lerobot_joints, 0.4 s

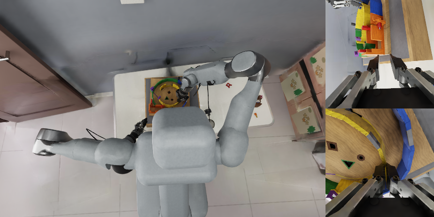R joints 50 70 -119 100 -139 0 35, 377 -78 132, -18 19 -97, -72 -69 0, 5. L joints 4 -15 113 -126 15 27 -46, 257 151 141, 75 -48 -46, -52 1 -85, 20. Camera -43 50 1316, 31 -1 -95, -5 -100 0
{"right_j1.pos": 49.9, "right_j2.pos": 70.1, "right_j3.pos": -119.5, "right_j4.pos": 99.9, "right_j5.pos": -139.3, "right_j6.pos": -0.2, "right_j7.pos": 35.1, "right_grip.pos": 5, "left_j1.pos": 4.2, "left_j2.pos": -15.3, "left_j3.pos": 113.4, "left_j4.pos": -125.6, "left_j5.pos": 15.3, "left_j6.pos": 26.7, "left_j7.pos": -46.2, "left_grip.pos": 20}

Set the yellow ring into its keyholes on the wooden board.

{"right_j1.pos": 48.8, "right_j2.pos": 69.7, "right_j3.pos": -119.0, "right_j4.pos": 99.4, "right_j5.pos": -139.8, "right_j6.pos": 0.1, "right_j7.pos": 35.3, "right_grip.pos": 0, "left_j1.pos": 4.2, "left_j2.pos": -15.3, "left_j3.pos": 113.4, "left_j4.pos": -125.6, "left_j5.pos": 15.3, "left_j6.pos": 26.7, "left_j7.pos": -46.2, "left_grip.pos": 21}
